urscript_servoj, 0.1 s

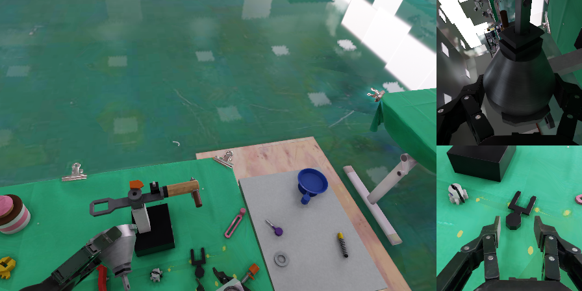R joints 6 -75 -19 78 -6 -4 -77, 398 -113 46, 81 29 -51, 34 -94 0, 43. L joints -65 50 127 -54 112 -69 13, 459 70 226, 65 -74 -16, 10 29 -95, 80. Camera 220 -48 763, 63 -19 -75, -20 -98 7
servoj([0.1043, -1.3014, -0.3281, 1.3643, -0.1080, -0.0691, -1.3504]) # right
rq_move(141) # right
servoj([-1.1324, 0.8701, 2.2170, -0.9452, 1.9475, -1.2111, 0.2237]) # left
rq_move(43) # left

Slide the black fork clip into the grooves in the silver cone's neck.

rq_move(140) # right
servoj([-1.0900, 0.8955, 2.2086, -0.9022, 1.9054, -1.2303, 0.0830]) # left
rq_move(80) # left
